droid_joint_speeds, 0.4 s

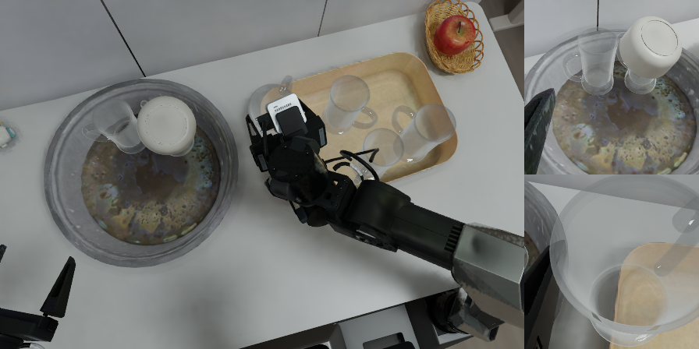R joints 48 109 -95 13 -38 13, 406 -53 238, 92 10 -39, 13 -99 7, 70. L joints 19 64 -69 25 -43 10, 264 300 311, 86 -43 -29, -42 -90 10, 91. Camera 166 31 839, 24 -7 -97, -27 -96 0

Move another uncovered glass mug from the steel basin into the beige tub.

[-0.28, 0.11, 0.52, -0.54, 0.01, 0.12, 0.69, -0.26, 0.47, 0.77, -1.32, -0.22, -1.11, 0.00]
